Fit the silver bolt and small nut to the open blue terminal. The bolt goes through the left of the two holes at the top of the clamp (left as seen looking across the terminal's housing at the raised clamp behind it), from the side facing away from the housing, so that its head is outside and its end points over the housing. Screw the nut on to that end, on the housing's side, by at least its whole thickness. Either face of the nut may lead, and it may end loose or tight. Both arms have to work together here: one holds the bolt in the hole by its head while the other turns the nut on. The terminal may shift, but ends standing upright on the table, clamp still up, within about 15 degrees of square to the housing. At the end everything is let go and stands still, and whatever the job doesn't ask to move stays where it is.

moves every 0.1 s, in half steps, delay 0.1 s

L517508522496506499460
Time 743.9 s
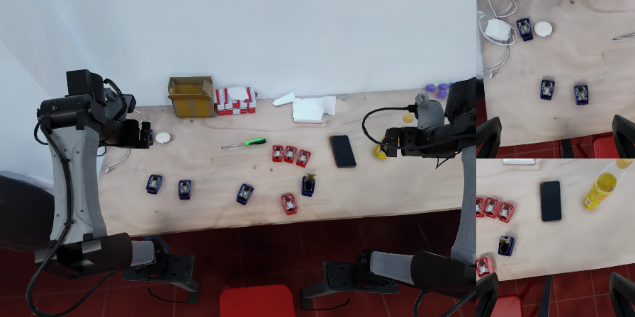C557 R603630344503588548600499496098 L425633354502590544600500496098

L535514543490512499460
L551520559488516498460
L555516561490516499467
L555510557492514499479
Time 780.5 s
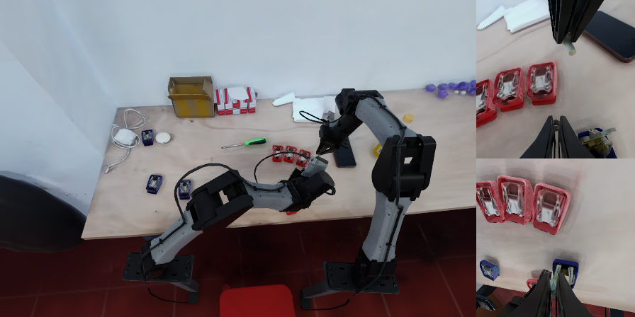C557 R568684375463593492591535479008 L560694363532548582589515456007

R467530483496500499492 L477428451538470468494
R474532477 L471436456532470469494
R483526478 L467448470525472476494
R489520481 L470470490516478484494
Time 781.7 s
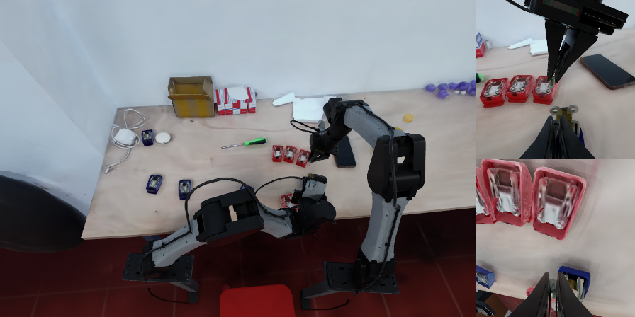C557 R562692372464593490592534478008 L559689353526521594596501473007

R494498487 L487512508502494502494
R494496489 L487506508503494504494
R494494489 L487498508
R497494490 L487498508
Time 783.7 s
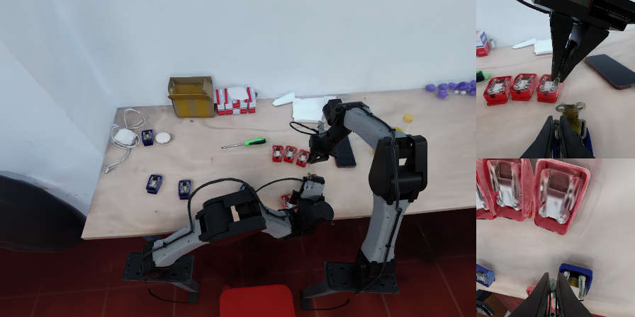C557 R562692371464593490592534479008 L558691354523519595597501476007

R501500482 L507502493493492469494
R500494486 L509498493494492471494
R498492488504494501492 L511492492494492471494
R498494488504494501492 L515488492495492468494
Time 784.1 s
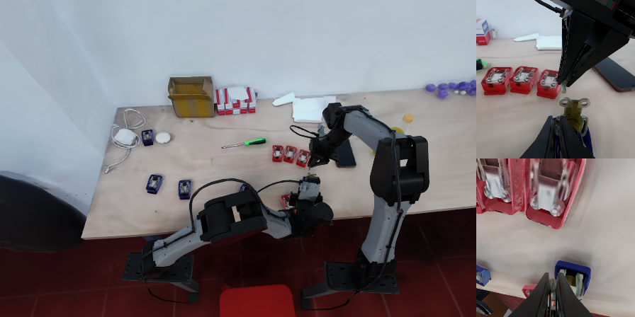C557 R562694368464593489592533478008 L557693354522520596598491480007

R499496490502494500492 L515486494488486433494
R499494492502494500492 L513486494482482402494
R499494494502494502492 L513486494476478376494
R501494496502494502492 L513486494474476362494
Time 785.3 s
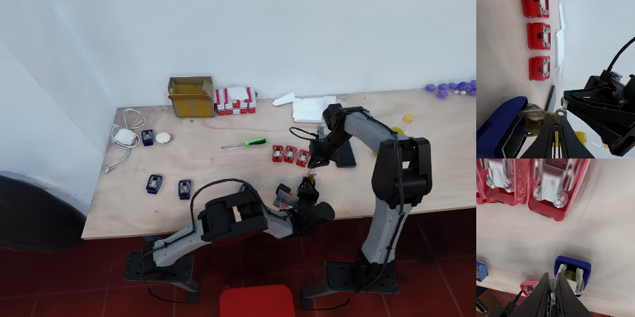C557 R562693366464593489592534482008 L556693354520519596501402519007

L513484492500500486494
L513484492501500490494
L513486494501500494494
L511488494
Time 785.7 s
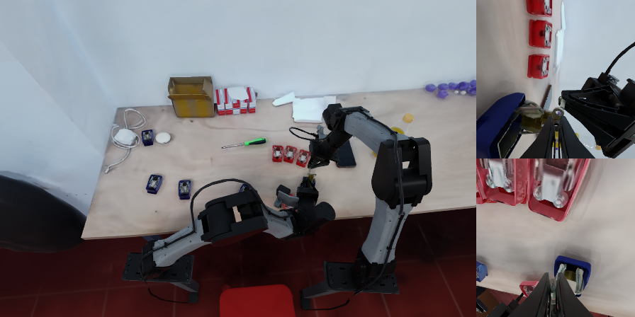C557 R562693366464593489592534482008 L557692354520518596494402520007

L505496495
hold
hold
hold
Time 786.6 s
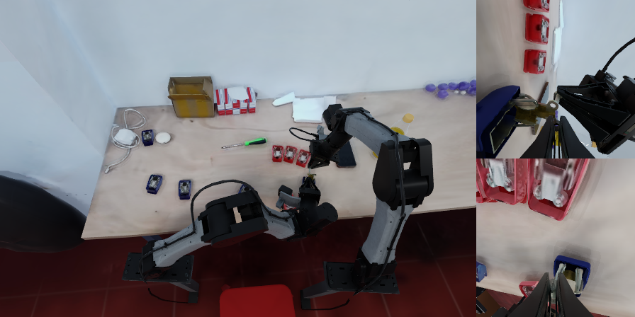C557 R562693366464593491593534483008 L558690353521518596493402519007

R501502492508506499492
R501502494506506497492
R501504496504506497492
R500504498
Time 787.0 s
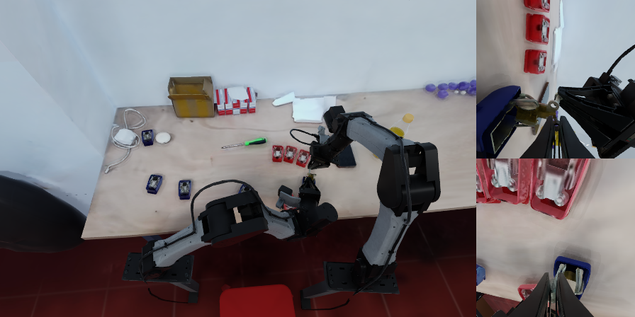C557 R561693365465594497593534484008 L558691353521518596493402519007

R500504498
R500504500
R500504500
hold
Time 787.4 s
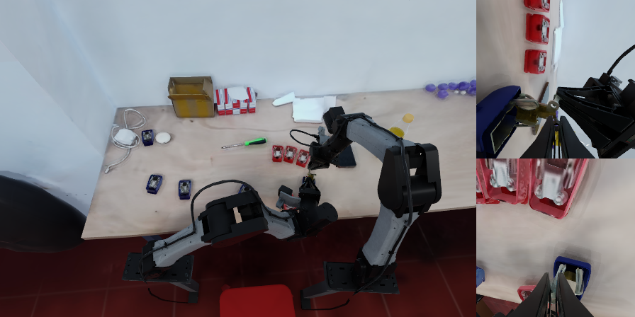C557 R561693365465594498593534483008 L558691353521518596493402519007

hold
hold
hold
hold
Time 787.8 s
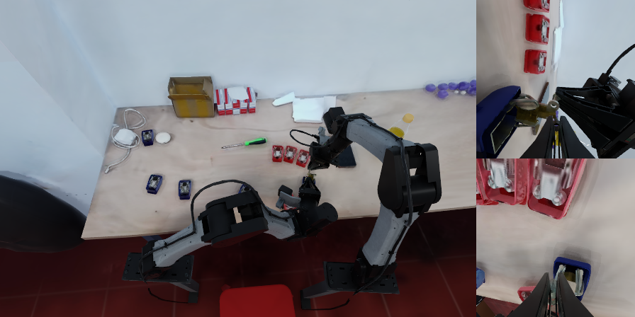C557 R561693365466594498592534482008 L558691353521518596493402519007

R500500498
hold
R499500496
hold
R499500496
hold
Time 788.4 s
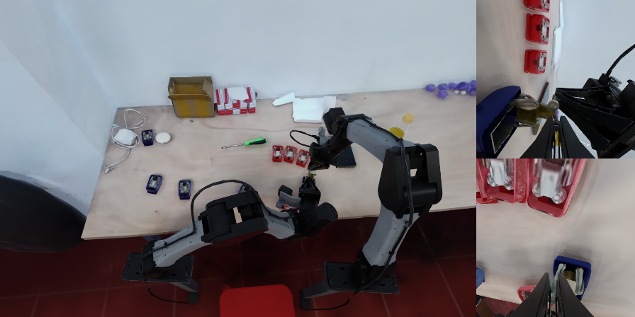C557 R561693365466594498592534482008 L558691353521518596493402519007

hold
R500500498
R499502496
hold
R499500496
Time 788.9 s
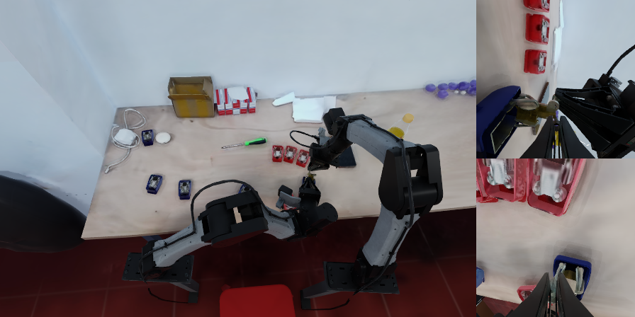C557 R561693364465594498592534482008 L558691353521518596493402519007

R499500496
R499500496
R499500496
R499500496
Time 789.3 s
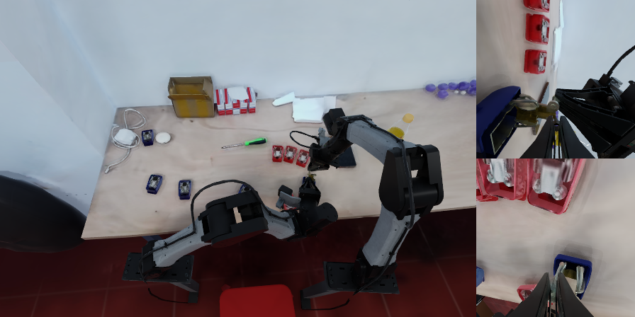C557 R561693364465594498592534482008 L558691353521518596493402519007

hold
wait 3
R500500498
R499500494
R499500494
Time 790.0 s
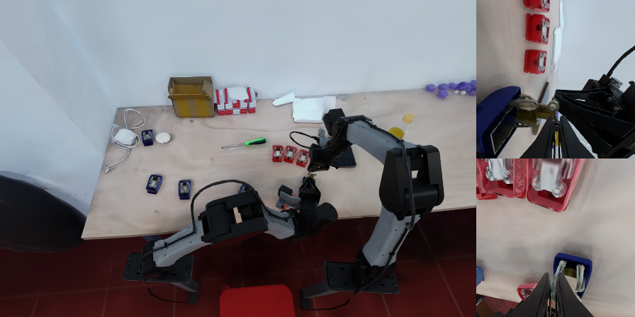C557 R561693363466594498592534482008 L558691353521518596493402519007

R499500494
R499500496
R497500494
R497502494
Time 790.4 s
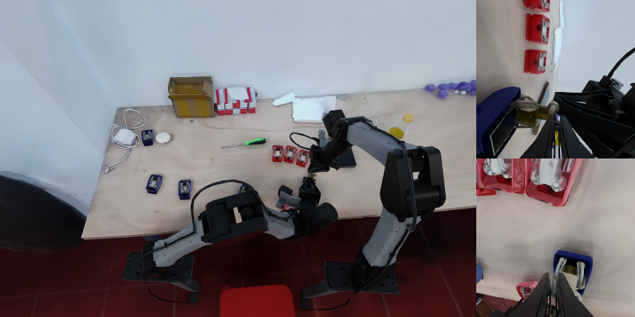C557 R561693362466594498592534482008 L558691353521518596493402519007

R497502496
R500500498
hold
hold
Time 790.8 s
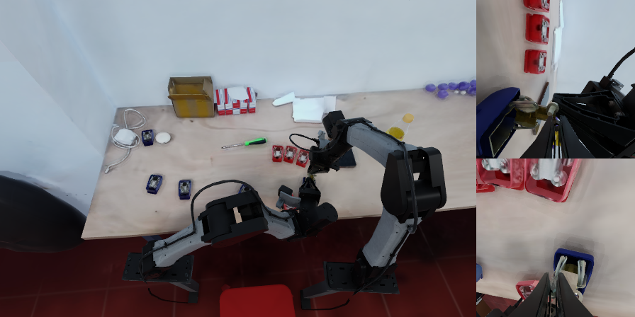C557 R561694361466594498593533482008 L558691353521518596493402519007

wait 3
R500500502494500503492 L500500502
R500500502488500504492 L501500504
R501500504480500505492 L501502506
R496502513477500507492 L501504506
R494508515477498509492 L499506508
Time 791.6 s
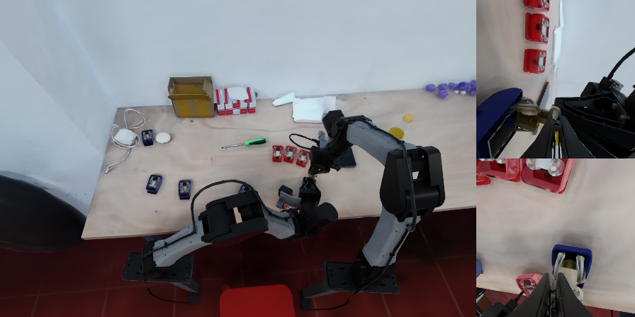C557 R561693360466594491593532480008 L558691353521518596493402519007

R496508515481500511492 L499504508
R496506515485498510492 L499502508
R496504515487498510492 L501500508
R496504515491498509492 L501500508
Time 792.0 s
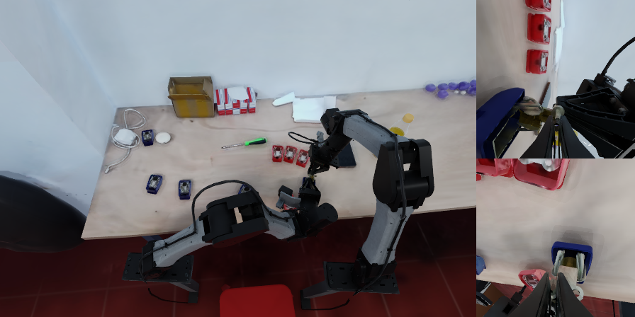C557 R561693360465592482592531476008 L558691353521518596494402519007

R498504512495498509492 L501500506
R498504512497500508492 L501500506
R498504512497500508492 L501500506
R497504510497500507492 L501500506
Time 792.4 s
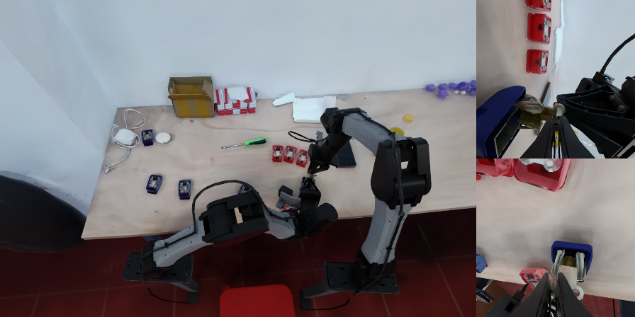C557 R560693360464591480592531476008 L559692354521518596494402519007

R499506508497498505492 L501500504
R499504504 L501500504
L501500504
L501500504
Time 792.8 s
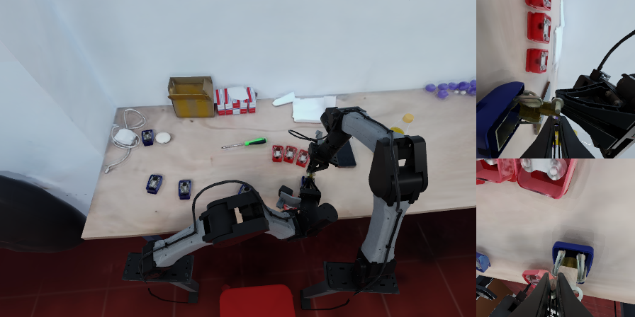C557 R560694361462590479591533476008 L559691354521518596494402519007

hold
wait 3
L498500502
L496500503
L495500505
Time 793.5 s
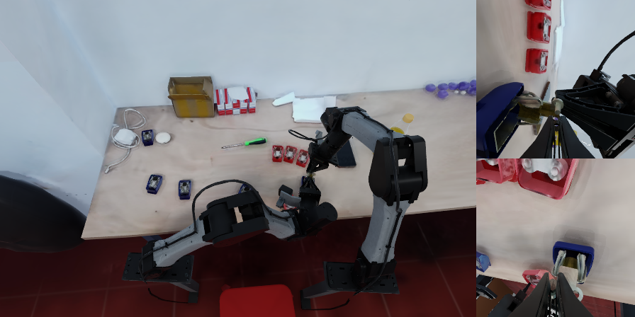C557 R560694362461590479591534476008 L559691354521518596493402519007

L492500503
L492500503
L492502501
L492502499
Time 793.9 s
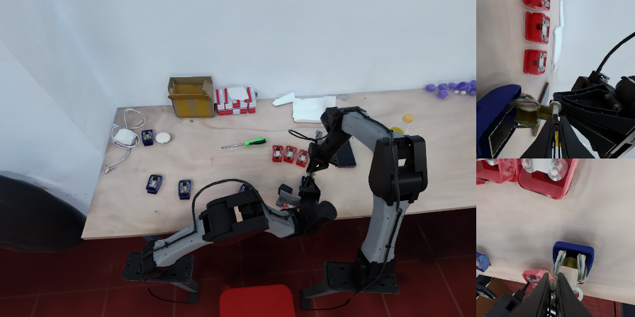C557 R560694362461590478591534476008 L559691355521517596493402519007

L494502499
L493502497
L492502497
L493502497
L494500499
L498496498
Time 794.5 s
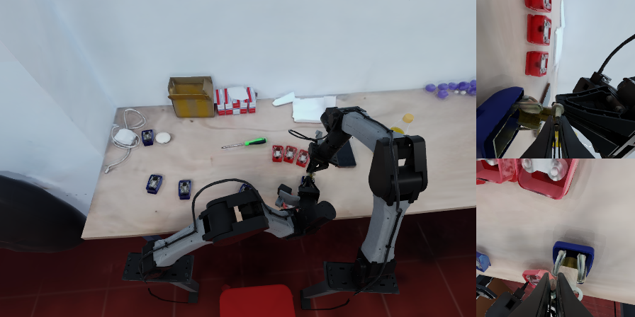C557 R560694362461590478591534476008 L558692355521518596494402520007

L498494498
L500494500
L500492500
L500492500
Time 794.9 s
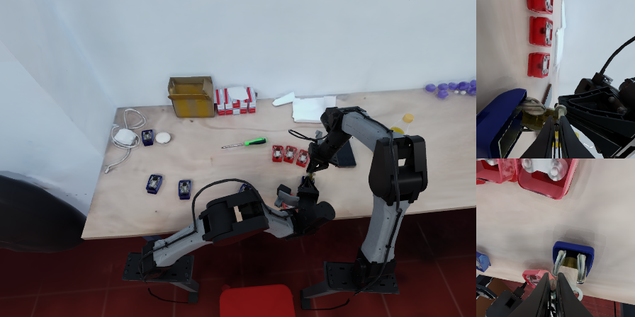C557 R560694362461590478591533476008 L558693355521518596495402520007

L500492500
L500492500
L502490500
L502490500
L502490500
L502492500
L502494500
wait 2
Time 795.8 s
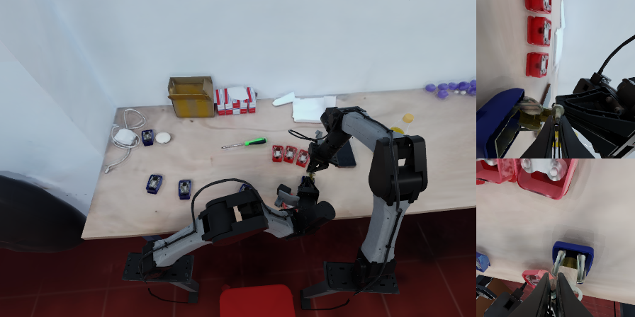C557 R560694362462590478591533476008 L558692355521518596494402520007

hold
R498500498 L500496500
L500496500
R496498499 L500496500
R493498497 L500496500
R493498497
R493498497
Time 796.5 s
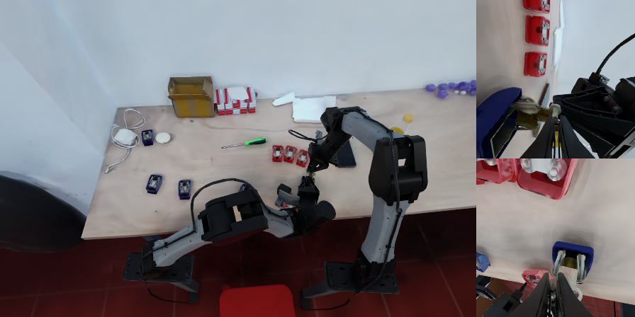C557 R560694362462590478591533476008 L558691355521518596494402519007

R495498497
R496498499
R496498499
hold
hold
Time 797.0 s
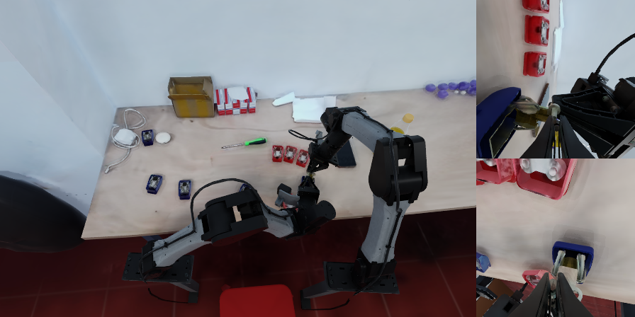C557 R560694362462590478591533475008 L558691355521518596493402519007

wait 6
R500498500
R502498498
R502496498
R502496498
R502496498
R502496498
R502496498
R502496498
R502496498
R502496498
R502496498
R502496498
R502496498
hold
hold
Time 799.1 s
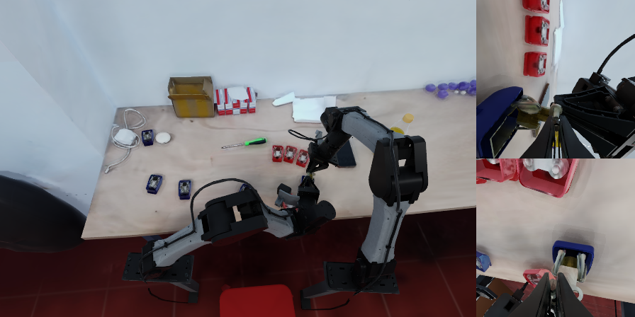C557 R560693361462590479591533476008 L558691355521518596494402520007

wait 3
R499500496
R499500496
R499500496
hold
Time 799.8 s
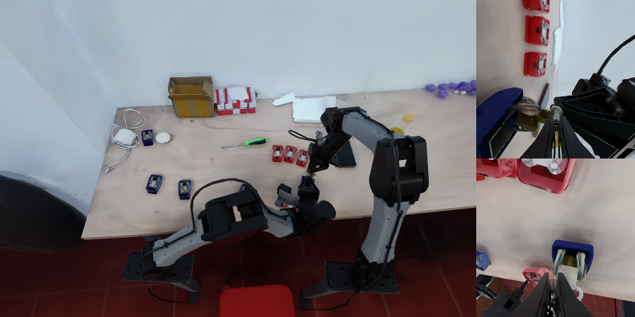C557 R560693361462590478591533476008 L558691355521518596494402520007

R500500498
hold
R500500498
hold
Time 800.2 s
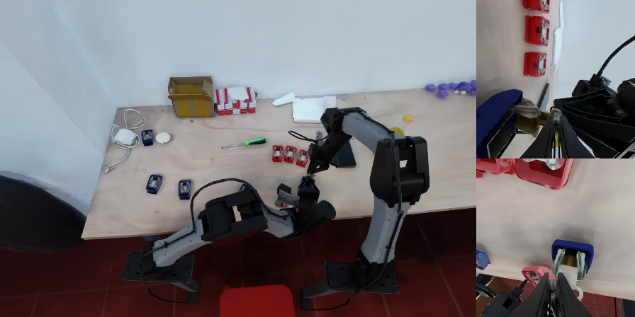C557 R560693360462590478591533475008 L558691355521518596494402520007

hold
hold
R500500500
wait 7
R500500498
L500500500508508543494
R500502498 L500502500517516586494
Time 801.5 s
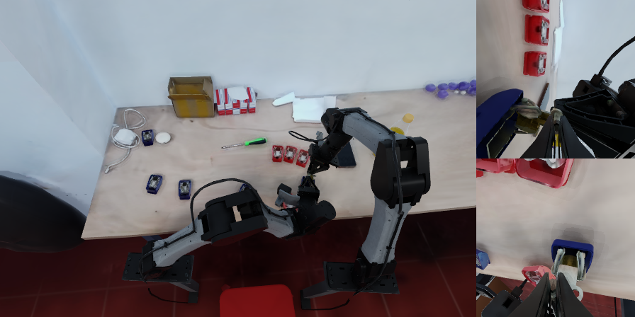C557 R560693360462590479591533476008 L558691355521518596495402519007

L500500502526522624494
L500500502529526641494
R498500498 L500502502530526651494
L498502502532528653494
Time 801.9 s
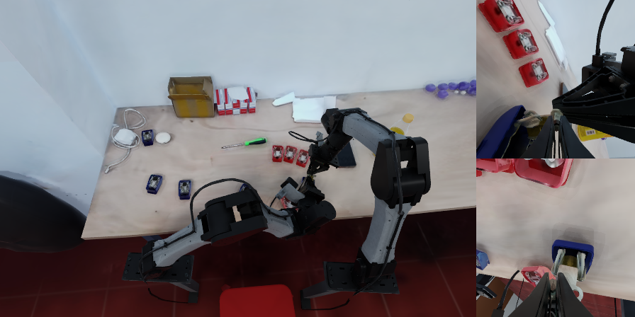C557 R560693360462590479591533476008 L558691355522519596548413506007

L500502502533528655494
R498500498 L498504502533528657494
R496500499 L498504502533528659494
R496498499 L498506502533528659494
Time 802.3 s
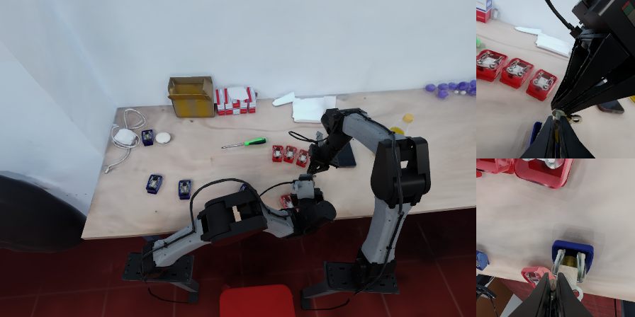C557 R560693360462590479591533476008 L558691354521519596594470485007

R496498499 L498506502533528659494
R496498499 L498506502533528657494
R496498499 L498504502531528657494
R496498499 L498506502531528657494
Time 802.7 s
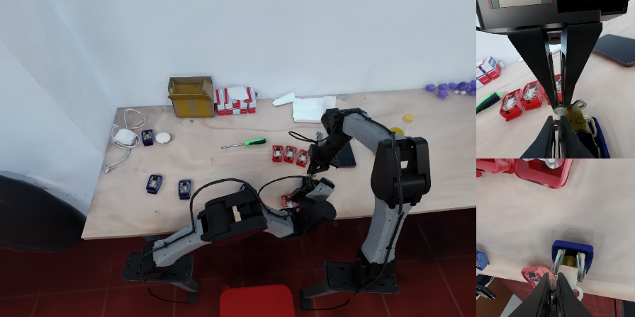C557 R560693360462590479591533476008 L558692354521520596584546472007

R494498501 L498504502533528655494
R496498501 L501502504533528655494
R496498503 L499502504533528655494
L500502502533528655494
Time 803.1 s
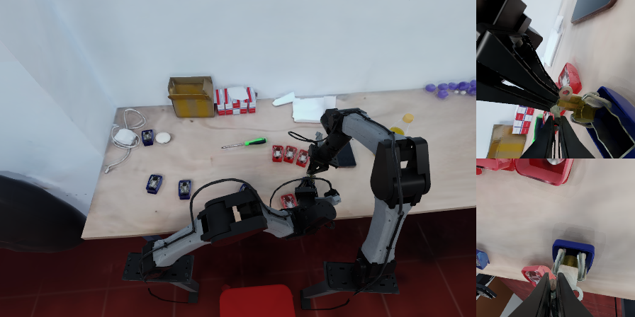C557 R560693359462590478591533476008 L557692354520520596523594476007

L500502502524520610494
L500502502514512567494
R499498504 L500502502507506531494
R501498504 L500502502504502514494
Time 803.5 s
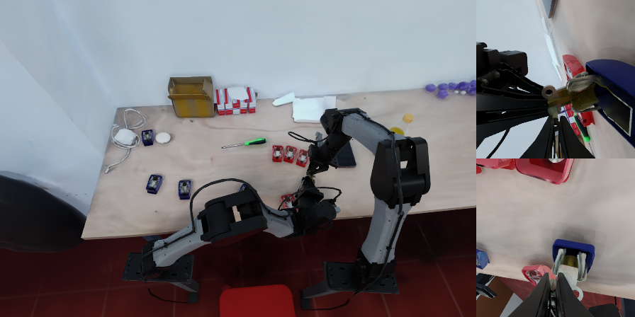C557 R559693359462590478591533476008 L557692354519519596469594487007

R501498504
R499498504
R499498504
R501498504
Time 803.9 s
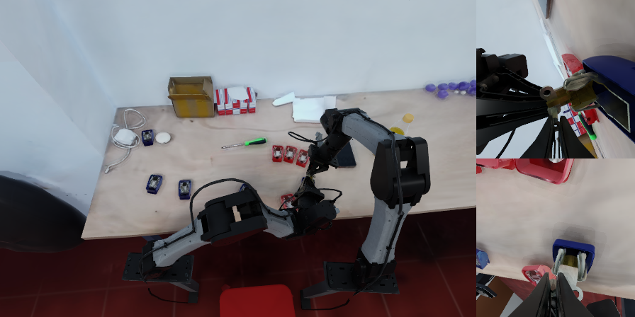C557 R559693359462590478591533476008 L557692355519519596464593489007

R501498504
L500504502
L500504502
L500504502
L500506500
L500504500
L500506500
L500506500
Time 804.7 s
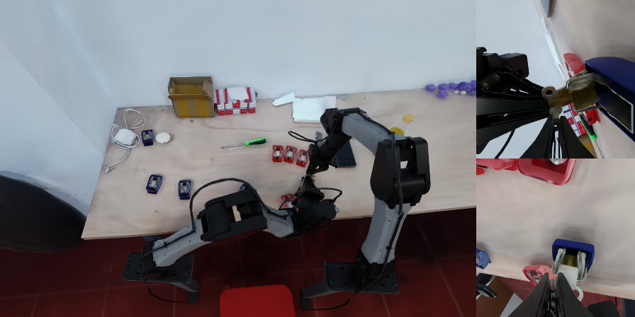C557 R559693359462590478591533476008 L557691355519518596466593489007

L502504500
L502506500
L502504500
L502504500
L502504500
L502504500
L502504500
L502504500
L502504500
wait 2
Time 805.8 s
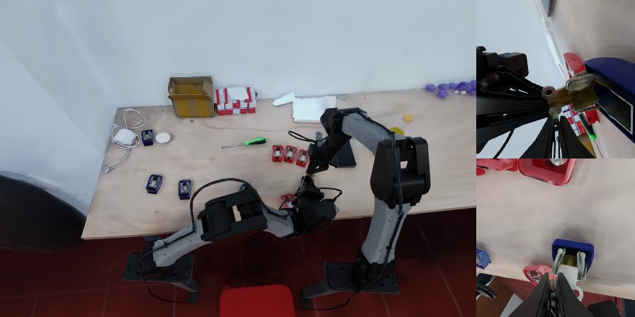C557 R559693359462590479591533476008 L557692355519518597466593489007

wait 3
R500502502
R501502504
R501502508
R501502510
R501504510
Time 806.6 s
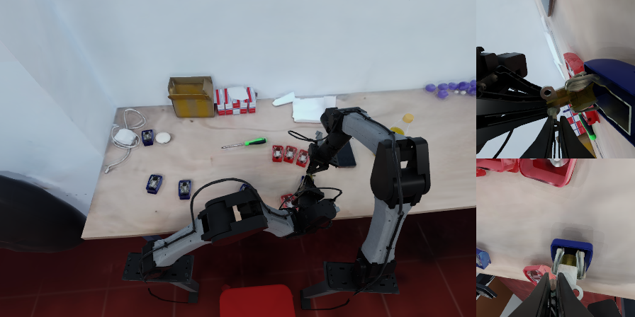C557 R559692360462590479591533476008 L557691355518518597466593489007

R499508508 L499504496
R499508508 L497506496
R499508508 L497506496
R499508508 L496506499
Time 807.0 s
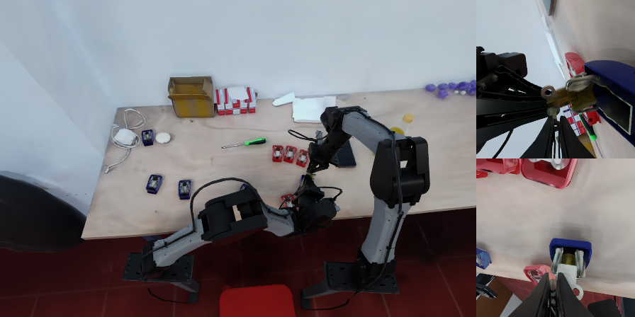C557 R560692360462590479591533476008 L557691356518518597467594489007

R499508508 L496504499
R499508508 L496506499
R499508506 L495506497
R500506502 L497504496
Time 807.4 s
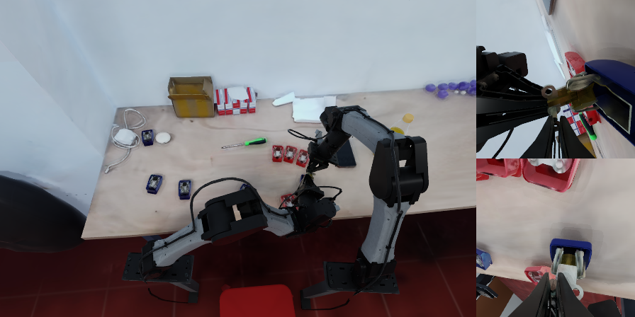C557 R559692361462590479591533476008 L557691356518518597466593489007

R502508498
R503510495
R503510495
R503506495
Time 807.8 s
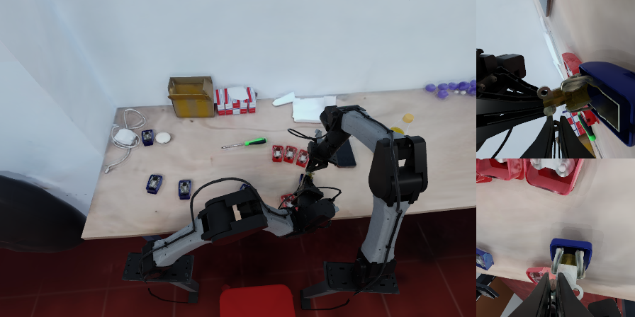C557 R559692361461590479591533476008 L557692356519519596466593489007

R501504496
R501504496
R501504496
R501504496
R501504496
R501504496
R501504496
R501504496
R501504496
R502502498
hold
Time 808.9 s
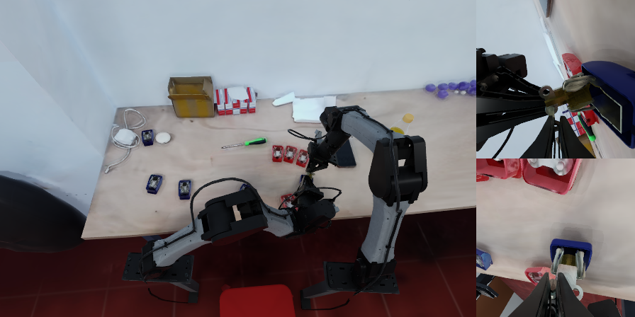C557 R559693361461590478591533476008 L557692356519519596466593489007

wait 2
L500498500492492459494
L498496500482486418494
L500496500475480384494
L500494500472476367494
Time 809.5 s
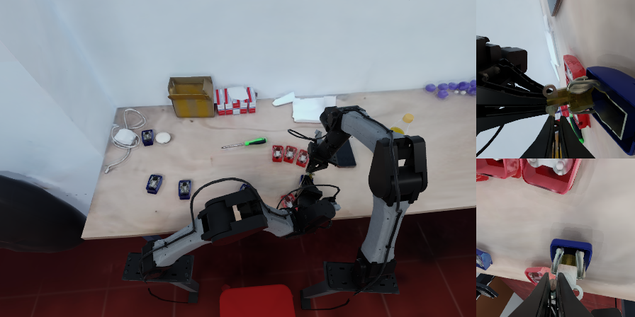C557 R559693361461590478591533476008 L557692356519519596486598483007

L500492500471474357494
L500490500470474353494
L500490500470474351494
L500490500470474351494
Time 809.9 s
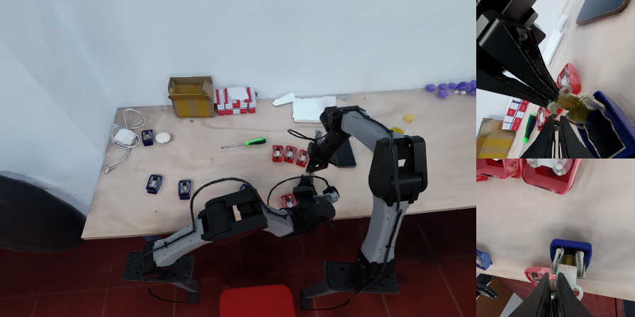C557 R559693361462590478591533476008 L557693355519520596551581473007

L500488500470474351494
L500488500470474349494
L500488500478480390494
L500488500486488431494
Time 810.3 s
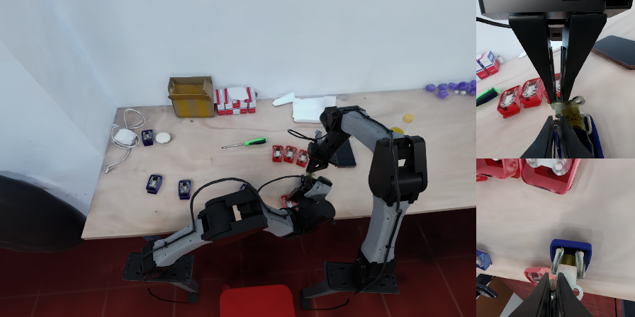C557 R559693361462590478591533476008 L558692355520520596594525475007

L500488500493494465494
L500486500497498482494
L502486500499500490494
L502486500
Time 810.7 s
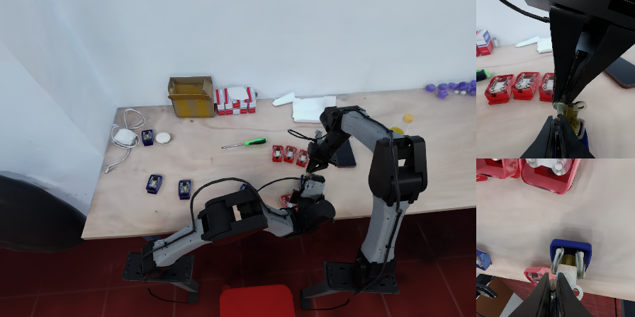C557 R559693361462590478591533476008 L558692355520520596598504479007

L502486500
L502486500
L502486500
L502488500
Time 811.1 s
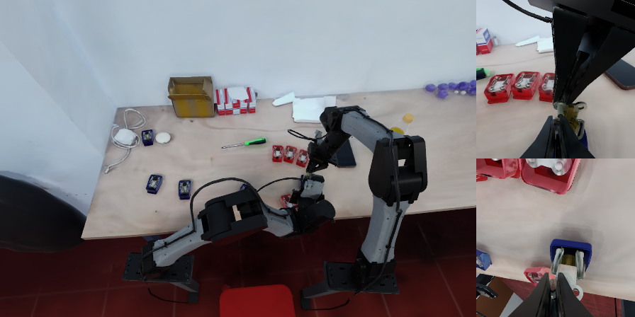C557 R559693361462590478591533476008 L557692355520520596598502479007

L502490502
L500496500
L500500500
hold
